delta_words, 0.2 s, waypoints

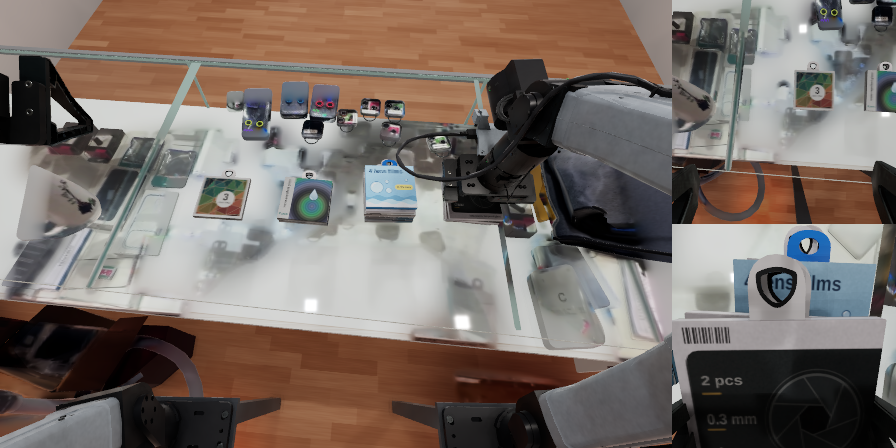R 238 485 303, 1 98 18, 100 0 -4, 89. L -294 229 228, -1 87 50, 100 2 -1, 98. Camera 559, 0 89 46, 100 0 0

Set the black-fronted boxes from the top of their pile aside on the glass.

R left 37 up 13 near 60 tipaway 0 close 4
